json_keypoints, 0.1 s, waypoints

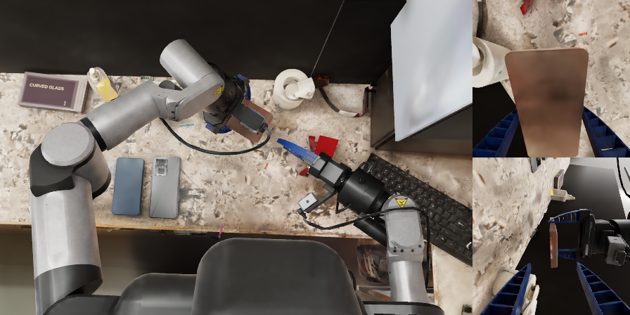R 365 -101 144, 54 81 -24, -2 30 95, 63. L 447 17 112, 2 -29 -96, -84 51 -17, 80. Camera 133 9 1164, 19 1 -98, 3 -100 0
{"right": {"points": [300.1, -197.5, 173.0, 365.5, -113.2, 104.0, 364.2, -88.3, 183.6]}, "left": {"points": [444.9, 52.3, 227.1, 404.8, 42.9, 103.8, 489.2, -8.4, 121.0]}}

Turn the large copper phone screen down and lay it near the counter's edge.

{"right": {"points": [300.1, -197.9, 172.9, 365.8, -113.6, 103.9, 364.2, -88.6, 184.1]}, "left": {"points": [433.5, 49.7, 219.3, 401.3, 35.7, 97.9, 468.2, -5.1, 110.9]}}
